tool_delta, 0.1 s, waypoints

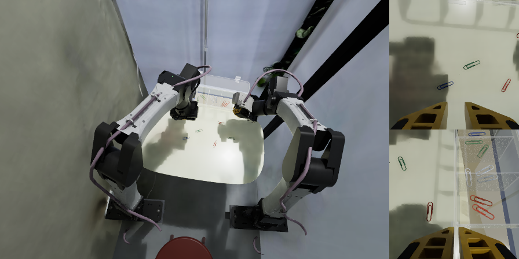R 176 723 384, -68 67 28, 21 -18 96, 2. L -20 696 338, 15 99 7, 98 -14 -13, 13. Camera 817, 1 92 38, 100 -1 0

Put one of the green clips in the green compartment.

R500500501500499500498 L483491507505498546499
